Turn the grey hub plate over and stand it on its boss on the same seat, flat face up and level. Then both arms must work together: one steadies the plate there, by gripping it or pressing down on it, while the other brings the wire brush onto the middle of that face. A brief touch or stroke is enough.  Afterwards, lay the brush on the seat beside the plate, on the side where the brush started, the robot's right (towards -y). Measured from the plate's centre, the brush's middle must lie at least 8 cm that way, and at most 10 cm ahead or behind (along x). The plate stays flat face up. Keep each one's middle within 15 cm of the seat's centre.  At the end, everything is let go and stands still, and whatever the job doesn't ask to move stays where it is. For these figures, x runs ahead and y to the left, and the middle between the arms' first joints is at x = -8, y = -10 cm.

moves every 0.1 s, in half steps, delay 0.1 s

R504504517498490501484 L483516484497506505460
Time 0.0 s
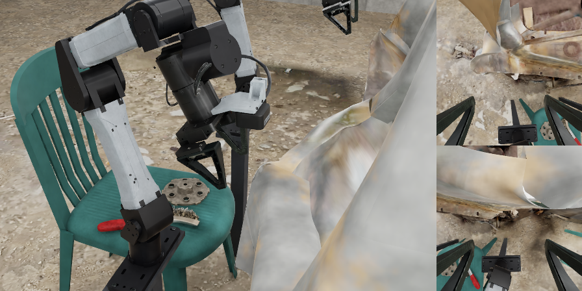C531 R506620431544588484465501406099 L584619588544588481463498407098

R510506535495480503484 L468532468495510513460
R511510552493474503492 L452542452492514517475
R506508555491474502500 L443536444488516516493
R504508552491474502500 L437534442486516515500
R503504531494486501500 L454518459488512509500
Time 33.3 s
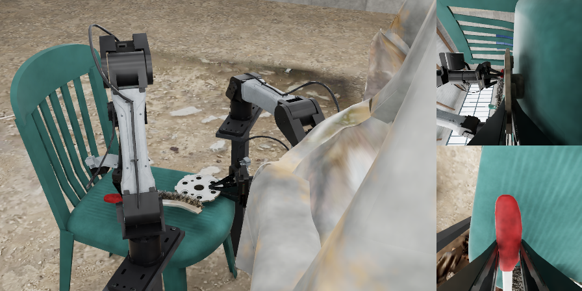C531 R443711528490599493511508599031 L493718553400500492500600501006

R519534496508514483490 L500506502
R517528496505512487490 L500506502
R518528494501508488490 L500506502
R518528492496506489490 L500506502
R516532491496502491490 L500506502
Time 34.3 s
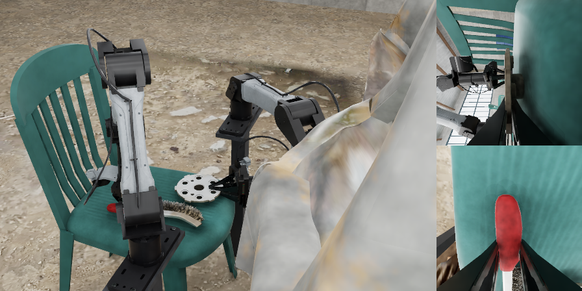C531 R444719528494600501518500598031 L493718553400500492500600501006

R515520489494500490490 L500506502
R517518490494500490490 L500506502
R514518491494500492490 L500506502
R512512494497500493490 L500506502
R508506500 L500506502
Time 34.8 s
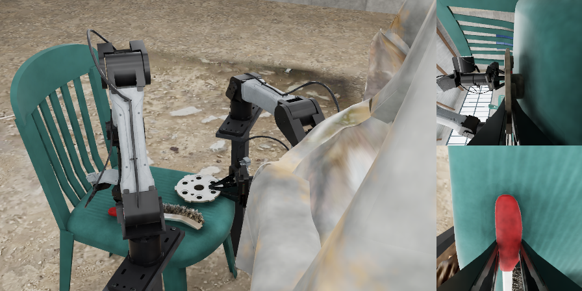C531 R445720527495600500519501598031 L493718553400500492500600501006

R506502501 L500506502
L500506502
L500506502
L500506502
L500506502
L500506502
R500500500500500500525 L500504502498500500514
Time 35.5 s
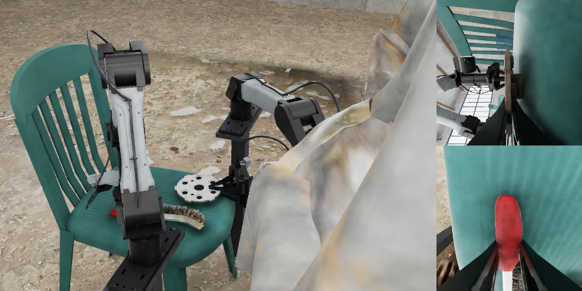C531 R446721527498600499519501598031 L493718553400500492500600501006

R500500500500500500525 L500500502498500500514
R500476500500500500520 L530498503498500500511
R500454500 L560498506
R497454505 L554500506
R493434523509500504500 L541482509500496500500
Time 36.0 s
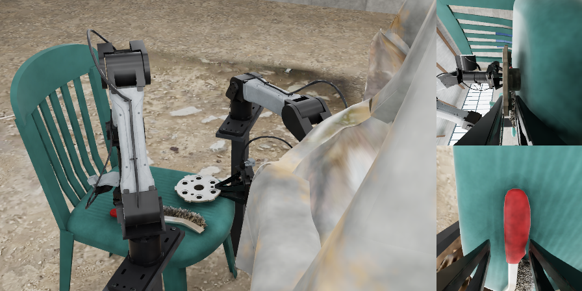C531 R446720525499600496519504598054 L499720552401501488501600498018

R493424523509500504500 L528468511504490501500
R492420525509500504500 L529460507504484501500
R490426533513500505500 L531460501500484500500
R491420529511500505500 L527440492497480497500
R493410523509500504500 L523422489495474495500
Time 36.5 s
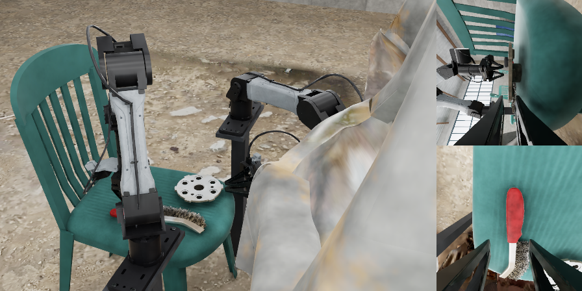C531 R447709524499600495519505598054 L504717555402500478499600501019

R490426526511500505500 L517434488495478495500
R489450528513500505500 L514458483497486497500
R494472519509500504500 L510476484497492497500
R495478513507500504500 L507478487497496497500
R493478513507500504500 L507478489
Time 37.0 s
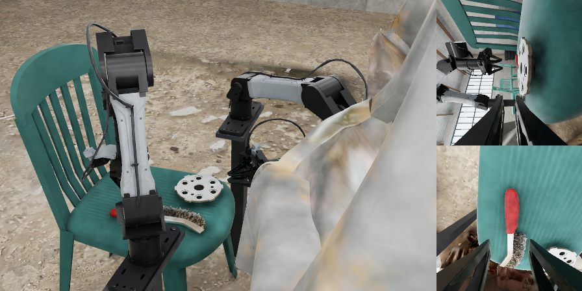C531 R446701526499600497519504598054 L506711555405500470500600501019

R493478513507500504500 L507478489
R495482513505500503500 L506482491
R495486511 L504488493
R497492505 L500494498
R496496501
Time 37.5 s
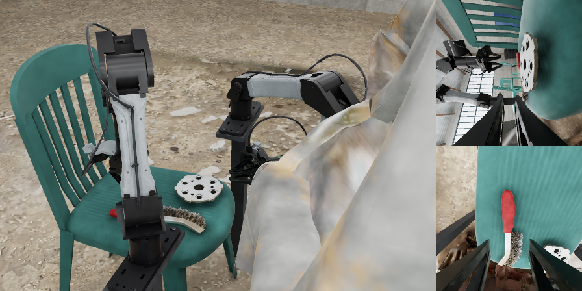C531 R446699527498600499519501598054 L506708553405501469501600499019

hold
hold
hold
hold
hold
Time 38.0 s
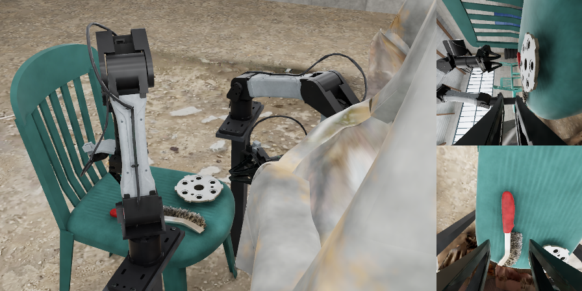C531 R445699527498600500519501598054 L506708553405501469501600499019

hold
hold
hold
hold
hold
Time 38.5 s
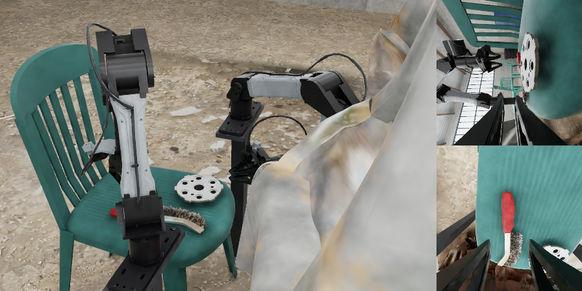C531 R445699528497600500519501598054 L506708553405501469501600499019

hold
hold
hold
hold
hold
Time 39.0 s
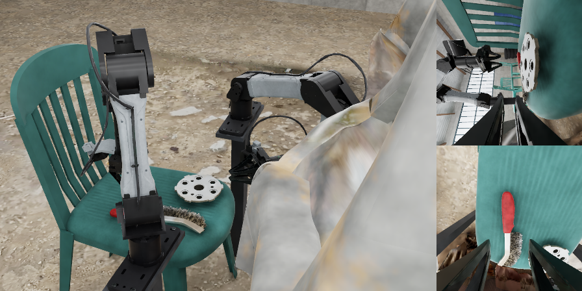C531 R445699528497600500519501598054 L506708553405501469501600499019

done
